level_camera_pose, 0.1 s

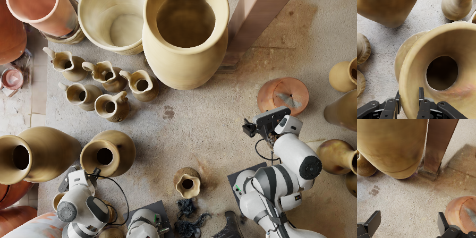R 297 1021 48, -18 87 46, 94 0 35, 89. L -392 1186 -215, -6 98 17, 52 -12 85, 28. Camera 1612, -1 100 4, 100 1 0
R574755262482587546594500535089 L402797196494598517552488585028

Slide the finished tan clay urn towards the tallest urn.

R574755262482587546594500535090 L404803197501600508554493584000
